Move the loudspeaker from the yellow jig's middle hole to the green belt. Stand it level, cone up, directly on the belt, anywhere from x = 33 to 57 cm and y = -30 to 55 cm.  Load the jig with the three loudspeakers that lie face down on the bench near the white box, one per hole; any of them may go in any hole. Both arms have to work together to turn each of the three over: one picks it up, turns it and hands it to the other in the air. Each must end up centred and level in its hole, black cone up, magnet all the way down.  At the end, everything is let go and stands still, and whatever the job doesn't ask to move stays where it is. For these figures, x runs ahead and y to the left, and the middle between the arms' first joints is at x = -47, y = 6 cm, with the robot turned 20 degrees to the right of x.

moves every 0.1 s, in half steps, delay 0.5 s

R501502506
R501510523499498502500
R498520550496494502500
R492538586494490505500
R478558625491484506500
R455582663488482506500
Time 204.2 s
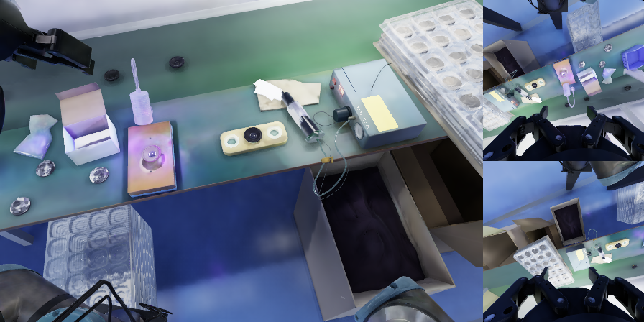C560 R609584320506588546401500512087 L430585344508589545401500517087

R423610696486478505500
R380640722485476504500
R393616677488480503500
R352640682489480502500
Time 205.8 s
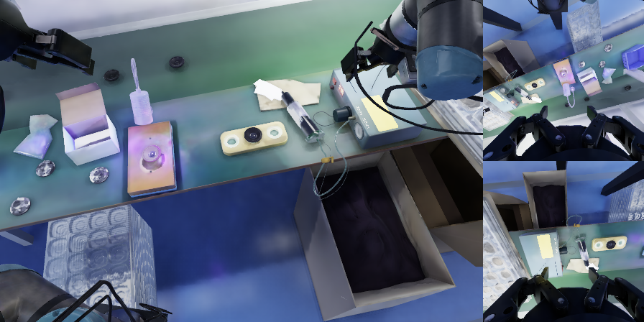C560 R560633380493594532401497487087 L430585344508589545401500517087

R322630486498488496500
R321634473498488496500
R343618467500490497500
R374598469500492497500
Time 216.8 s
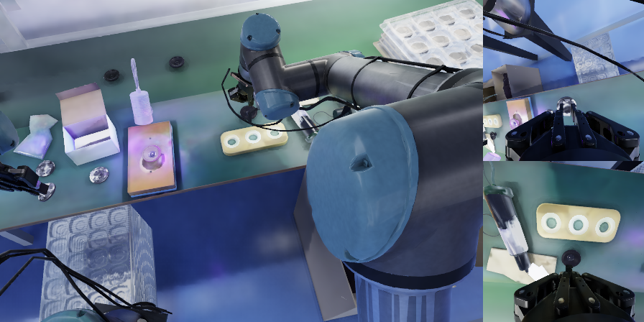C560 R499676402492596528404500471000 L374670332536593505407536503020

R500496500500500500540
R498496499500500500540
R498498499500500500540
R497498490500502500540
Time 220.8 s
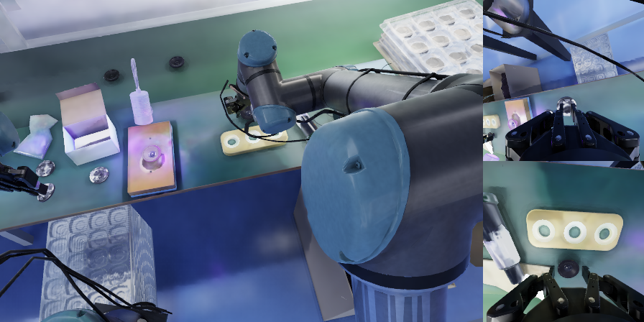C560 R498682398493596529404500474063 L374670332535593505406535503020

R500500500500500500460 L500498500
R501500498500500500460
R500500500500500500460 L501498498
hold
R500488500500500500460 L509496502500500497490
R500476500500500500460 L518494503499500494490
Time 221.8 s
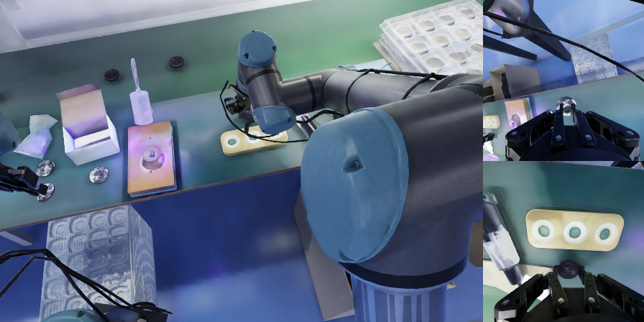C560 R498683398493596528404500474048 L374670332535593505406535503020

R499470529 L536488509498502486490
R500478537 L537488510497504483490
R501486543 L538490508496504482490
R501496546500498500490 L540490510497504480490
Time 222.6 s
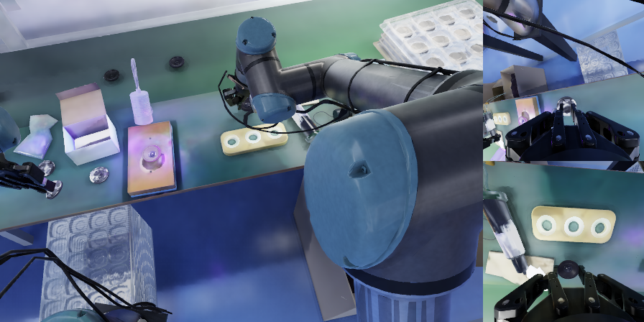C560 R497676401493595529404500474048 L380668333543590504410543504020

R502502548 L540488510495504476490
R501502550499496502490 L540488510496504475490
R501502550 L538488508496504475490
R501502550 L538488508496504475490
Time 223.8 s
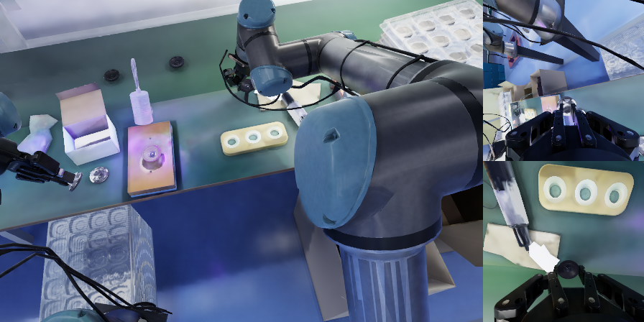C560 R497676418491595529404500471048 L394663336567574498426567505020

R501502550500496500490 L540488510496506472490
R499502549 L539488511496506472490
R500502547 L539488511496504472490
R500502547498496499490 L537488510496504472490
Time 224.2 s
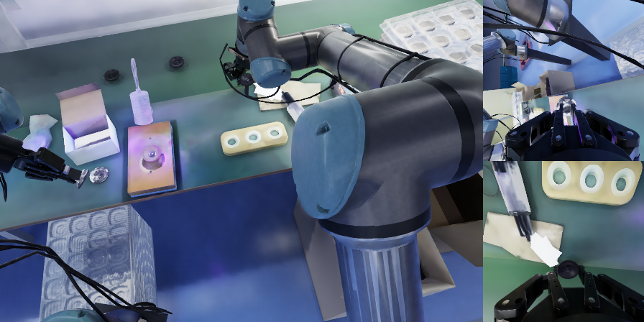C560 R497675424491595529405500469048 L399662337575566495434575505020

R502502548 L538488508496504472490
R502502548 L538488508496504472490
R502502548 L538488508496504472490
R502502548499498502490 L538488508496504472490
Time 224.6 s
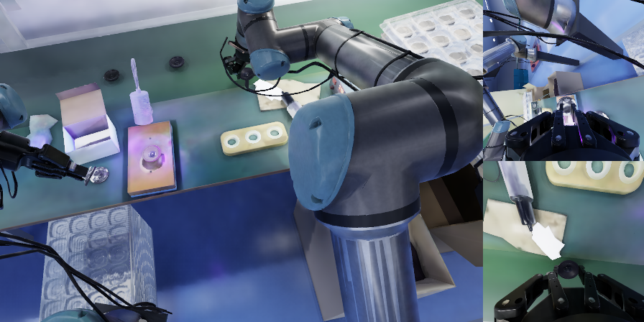C560 R496675430491595529405500468048 L404660338582557492444582505020

R502502548 L540488510496504472490
R501502536 L530490507498504479490
R501502536500498500490 L530490507497504480490
R502502534 L527490507499504482490
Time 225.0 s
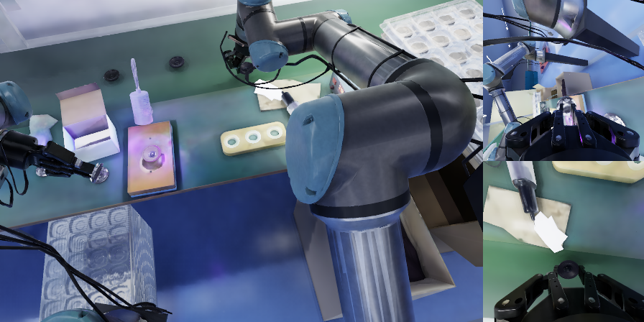C560 R496675436491595528406501467048 L408659339588546490454589505020

R502504531 L524492508497504483490
R502506531 L525492506497502483490
R502506528500498500490 L524494505496502485490
R502508528 L524494505498502486490
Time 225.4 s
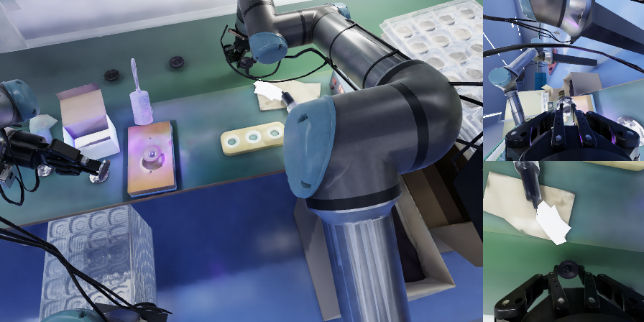C560 R496675441490595528406500466048 L413657340592536488464593504020

R503506522 L519494504498502489490
R502510521 L518494503498502489490
R501512518 L516494502498502489490
R503514517 L516494502498502489490
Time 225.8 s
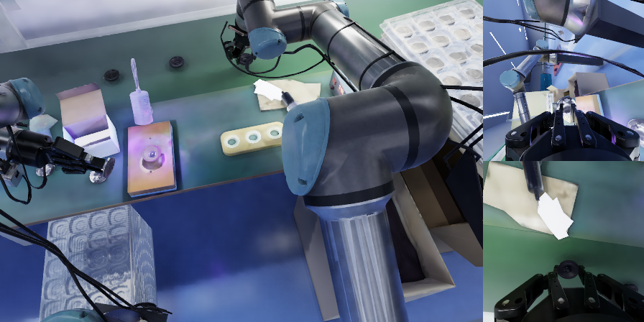C560 R496675445490595528406500465048 L416656340595529486471596504020

R503514517 L516494502497502490490
R502514514 L515496503499502492490
R503514512 L513496502499502492490
R503514510 L512496501499502494490
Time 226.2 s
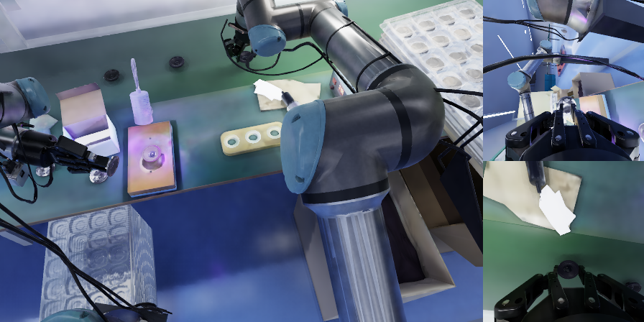C560 R496676448490595528406500465048 L418655341596524486476597503020

R502514507 L512496501499502494490
R502514507 L510496500
R502514507 L509496502499500494490
R504512505 L509496502
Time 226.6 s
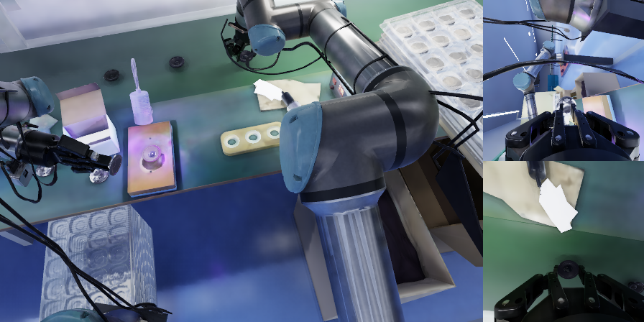C560 R496677450490595528406500465048 L420654341597520485480598503020

R502512504 L509498502
R502512504 L507498500499500494490
R502512504 L507498500
R502510504 L507498500
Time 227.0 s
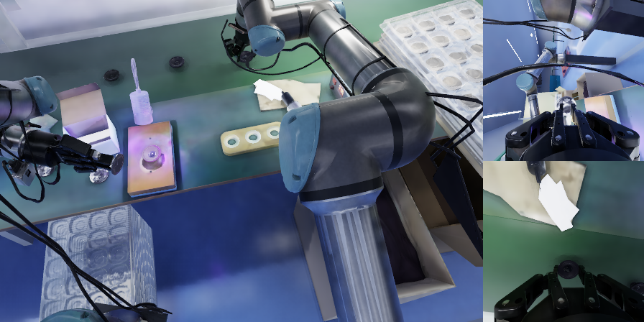C560 R496678451490595528406500465048 L421653341597518484482598502020

R503510502 L506498502
R503510502 L506498502500502497490
R503510502 L506498502
R503510502 L507498500498502496490
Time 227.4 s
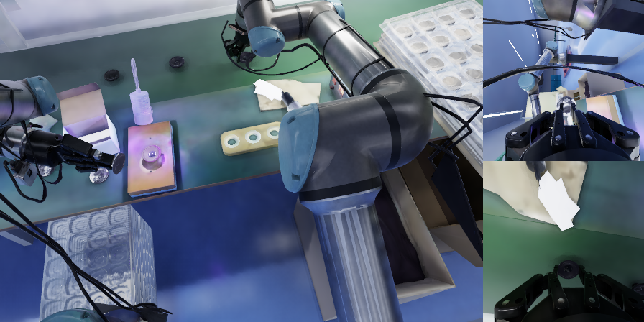C560 R496679451490595528406500465048 L422653341597516484484599502020

R503510502 L507498500
R502510501 L506498499
R502508501 L504500501
R502506501
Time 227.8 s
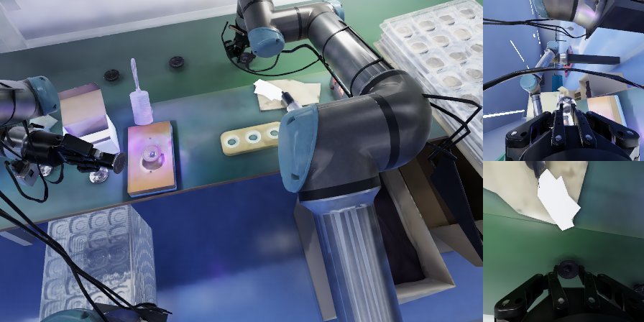C560 R496680452490595528406500465048 L423652341598514484486599502020

R502506501
R503506500
R503504500
hold
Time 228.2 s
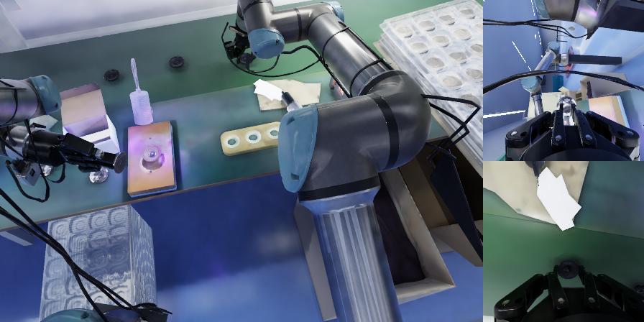C560 R496681452490595528406500465048 L424652341598513483487599502020

hold
hold
hold
hold
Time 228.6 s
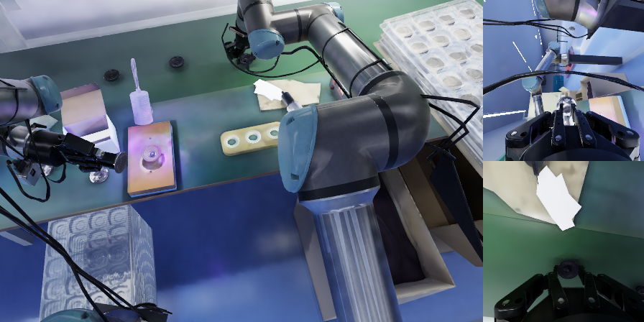C560 R496682452490595528406500465048 L424652341598513483487599501020

R499500502500500500539
R499500502500500500539
R499498502500500500539
R499498502500500500539
R500488500500500500534
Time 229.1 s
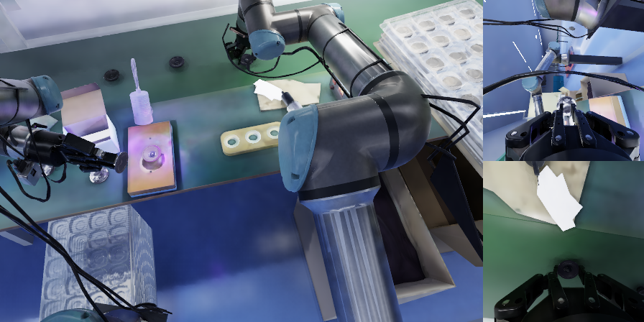C560 R496682452490595528406500465048 L424652341598513483487599501020

R500476500500500500518
R500466500
R500456500
R500446500
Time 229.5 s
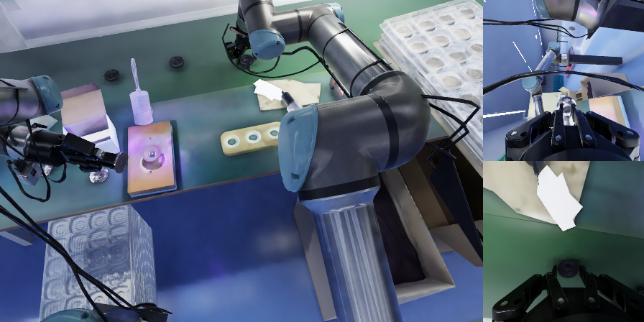C560 R496682452490595528406500465061 L424652341598513483487599501020

R500444500
R500454500
R500466500
R499476502
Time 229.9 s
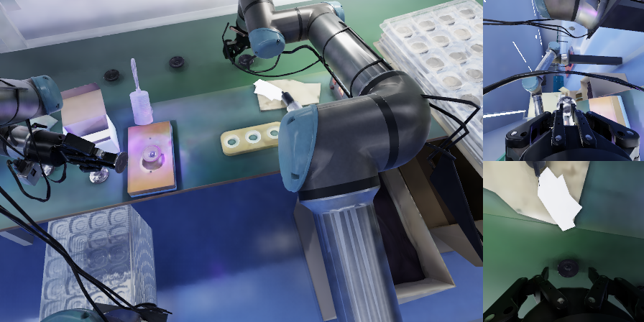C560 R496681452490596528406500465087 L424652341598513483487599501020

R499484502
R499488502
R500490500
R500492500
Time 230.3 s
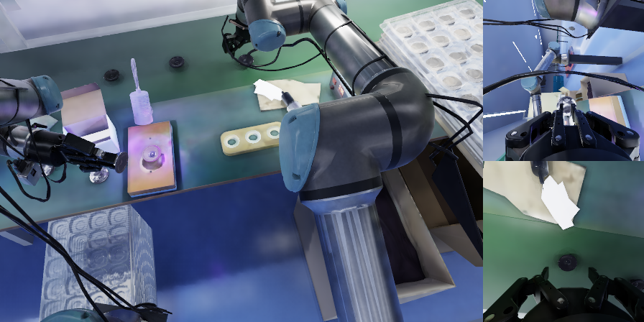C560 R496676452490596528406500465087 L424652341598513483487599501020

R500494500
hold
hold
hold
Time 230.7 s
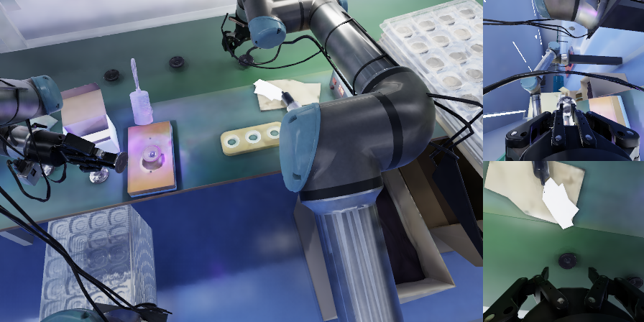C560 R496674452490596528406500465087 L424652341598513483487599501020

hold
R497502498499498502500
R488498493500496503500
R472494484502492507500
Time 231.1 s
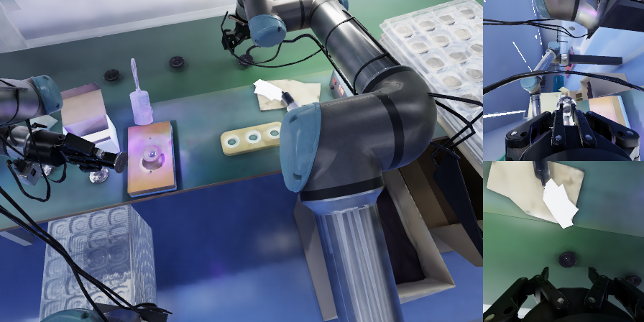C560 R496673452490595528406500465087 L424652341598513483487599501020

R456488472506486509500
R436480455509482514500
R419474438514476518500
R406468419516470522500
R395462396519466524500
R387456373522462528500
R385452349523458529500
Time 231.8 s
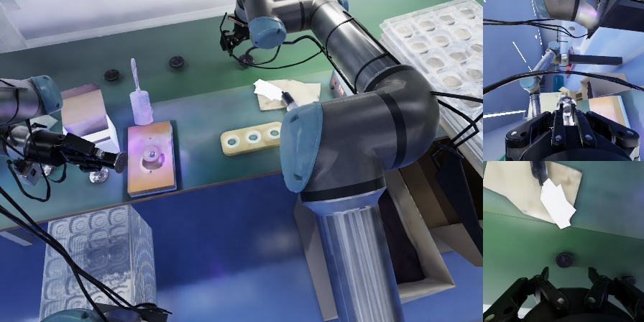C560 R493673450487595529407498462087 L424652341598513483487599501020

R386446324525454531500
R388442301528452530500
R394438279529450531500
R404436259531450532500
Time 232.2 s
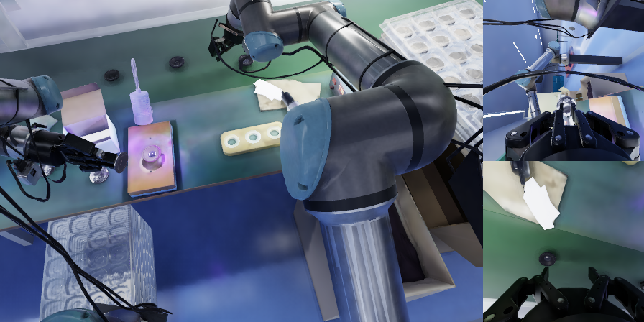C560 R483669441475591533413493452087 L424652341598513483487599501020

R431450310524462525500
R441450300525462523500
R449450289525462523500
R454446265527460525500
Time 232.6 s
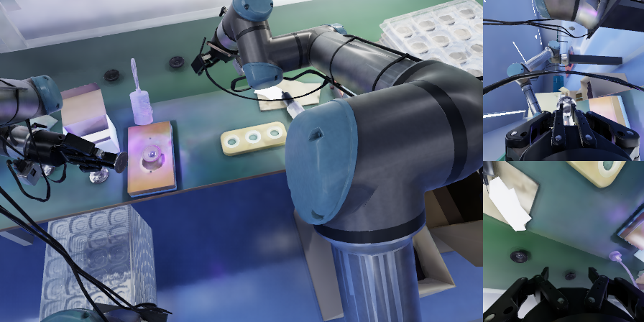C560 R469663422458583535424489436087 L424652341598513483487599501020

R461444248527458525500
R473458304521468518500
R479460306520468517500
R486462313520470517500
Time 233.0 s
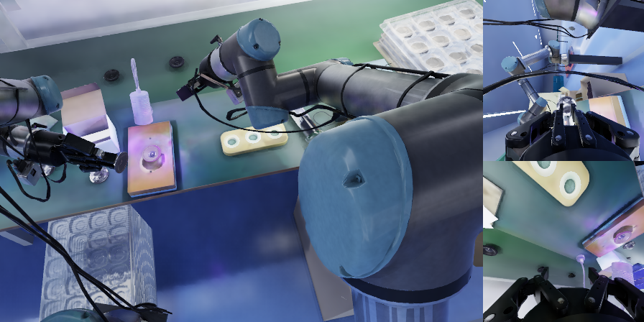C560 R459656396442573535439489422087 L424652341598513483487599501020

R491464312520472517500
R496466323518474516500
R498472347515478513500
R500480386511484508500
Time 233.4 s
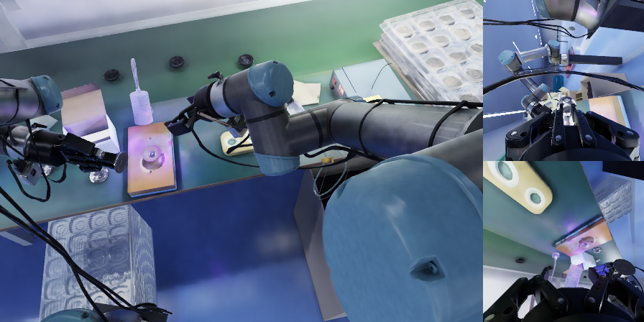C560 R455649369430564532453493412087 L424652341598513483487599501020

R500488426508488506500
R499494457505494504500
R498496479
R498498489
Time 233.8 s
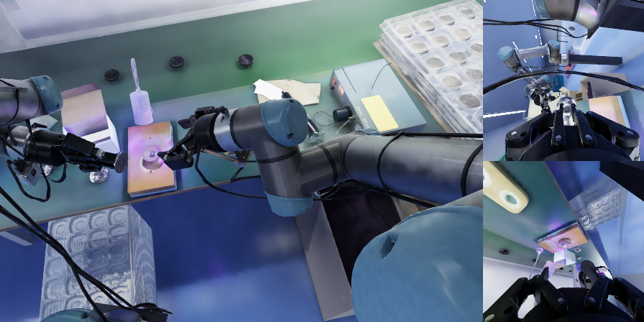C560 R453645347422556529464497407087 L424652341598513483487599501020

R499500494
hold
hold
hold
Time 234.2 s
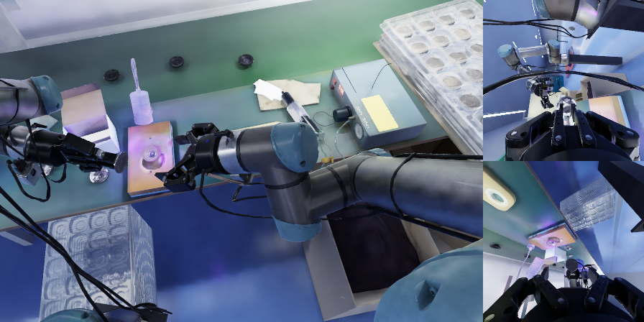C560 R453643337419553526469500405087 L424652341598513483487599501020

hold
hold
R488502503502500507500 L507494498501500496490
R476502502504500515500 L512490497500500493490
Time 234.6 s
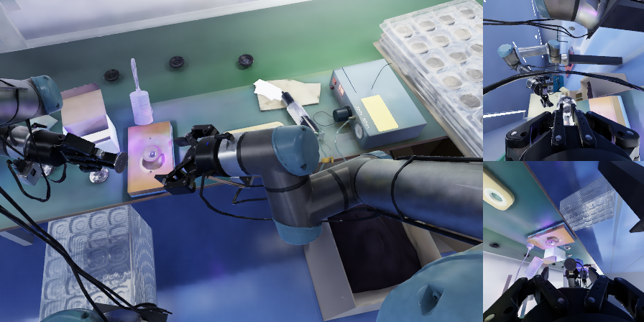C560 R453643336419552526469500405087 L424652341598513483487599501020

R465504504507500525500 L518484496500502490490
R456504505511500533500 L522482497498502489490
R455504504513500539500 L524482495498502489490
R456504502514500542500 L522482497499502487490
R464504501513500537500 L520486497498502489490
R467504501511498535500 L517486497498502489490
R472504502511498533500 L517488497499502492490
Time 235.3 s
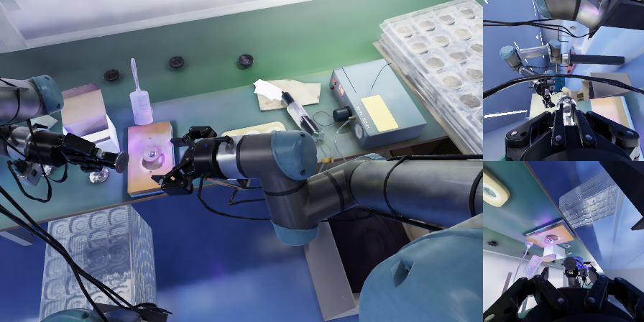C560 R451643336416547527469500405087 L425651340598510483490599501020

R472504502509498532500 L516488499499502492490
R478502503508500526500 L513490499499502494490
R479502502506500522500 L513490499
R480502503507500520500 L511492498
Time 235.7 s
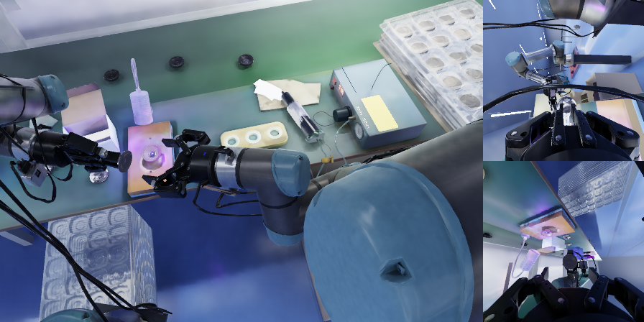C560 R446643336410531529469500405087 L428649340598505482495600501020

R480502503506500519500 L511492498500500497490
R480502503507500518500 L511492498
R482502504505500516500 L510492497
R484502505505500514500 L508492499
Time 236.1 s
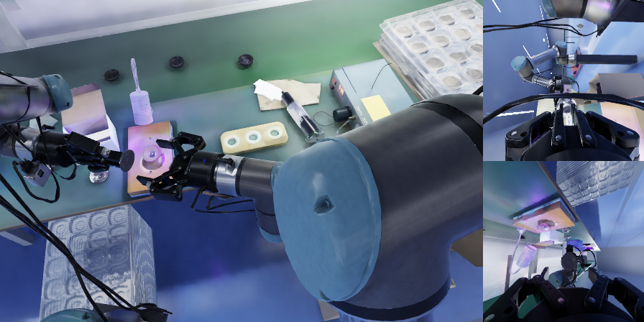C560 R442643337406518530470500405087 L429647339598502481498600500020

R486502505503500510500 L508492499
R486502505503500510500 L508492499
R488502503502500507500 L508492499
R489502505502500507500 L507494498
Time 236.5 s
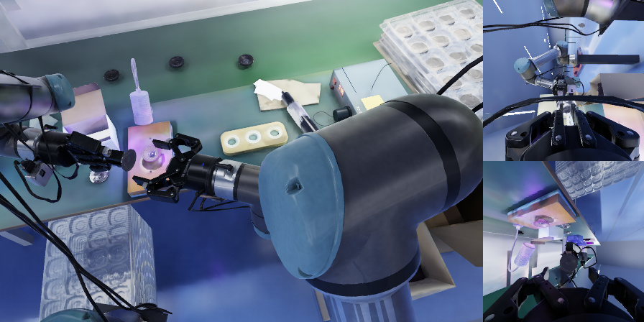C560 R440643337405510530470500405087 L431647339598501481499600500020

R489502505 L506494499
R491502506 L506496499
R492502504501502506500 L506496499
R492502504 L506496499
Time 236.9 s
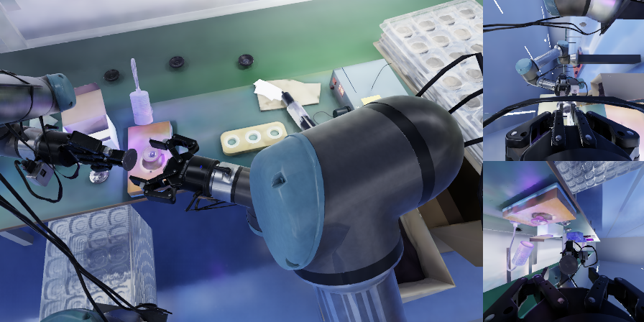C560 R438643337405505530470500405087 L432646339598501481499600500020

R492502504 L506496499
R492500504 L506496499
R492500504 L506496499
R492500504 L506496499
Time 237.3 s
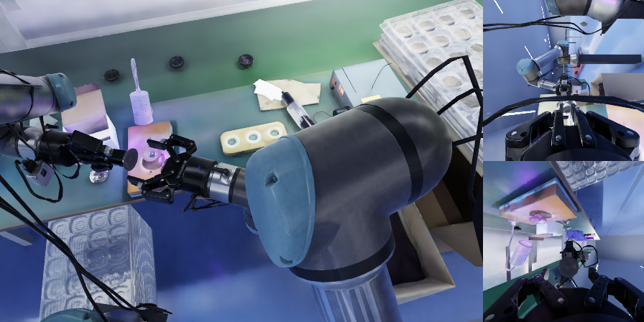C560 R437644337405502530470500405087 L432645339598501481499600500020

R492502504 L506496499
R494502505 L506496499
R494502505 L504496498
R495502504 L503496500
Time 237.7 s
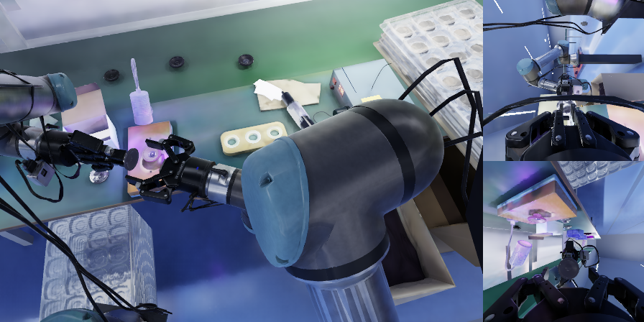C560 R436644338405500531469500405087 L433645339598501481499600500020

R498502503 L503496500
R498502503
R499502502
R500502503
